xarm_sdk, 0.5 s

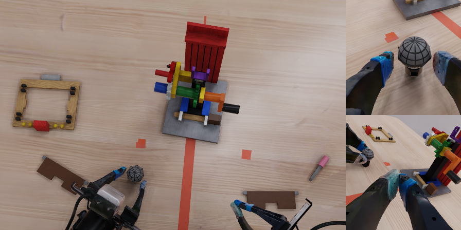R 164 -89 135, 59 81 -1, 76 -55 35, 0. L 218 101 34, 86 -43 -27, -46 -89 -5, 41. Camera 45 9 909, 33 3 -94, 9 -100 0
right.set_servo_cartesian([164.2, -88.7, 135.4, 92.2, -69.5, 141.6])
right.set_gripper_position(0)
left.set_servo_cartesian([217.6, 101.1, 33.9, -169.8, -74.3, -36.9])
left.set_gripper_position(376)

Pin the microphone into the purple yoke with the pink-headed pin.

right.set_servo_cartesian([166.9, -91.8, 134.8, 95.7, -68.5, 139.3])
left.set_servo_cartesian([214.9, 102.1, 36.9, -170.0, -74.9, -36.7])
left.set_gripper_position(373)
